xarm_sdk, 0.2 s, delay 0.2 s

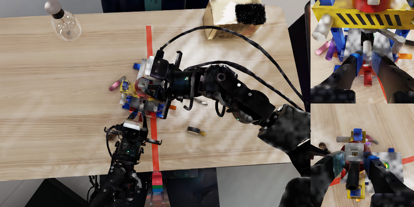R 326 13 214, 23 73 -64, 95 -30 0, 24. L 278 35 99, 92 -26 -30, -28 -96 -1, 12. Camera 154 1 750, 22 -2 -98, -5 -100 1
right.set_servo_cartesian([325.8, 12.6, 213.6, -180.0, -50.1, 72.2])
right.set_gripper_position(217)
left.set_servo_cartesian([277.5, 35.2, 99.5, -178.2, -72.4, -17.8])
left.set_gripper_position(106)

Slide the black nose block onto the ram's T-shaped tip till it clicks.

right.set_servo_cartesian([325.1, 12.4, 212.9, -178.7, -50.0, 71.9])
right.set_gripper_position(0)
left.set_servo_cartesian([280.2, 33.5, 99.4, -179.5, -72.2, -16.4])
left.set_gripper_position(0)
